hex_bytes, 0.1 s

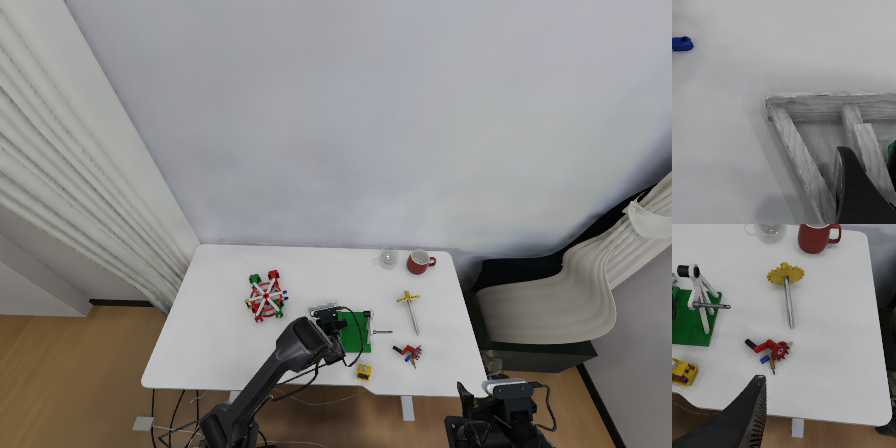R 366 757 154, -5 66 75, 100 -2 8, 100. L -19 1058 448, -14 62 77, 98 -4 21, 20. Camera 1103, 2 75 66, 100 -2 0

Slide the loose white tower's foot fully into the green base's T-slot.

800800800800800800000800800800800800800CA1
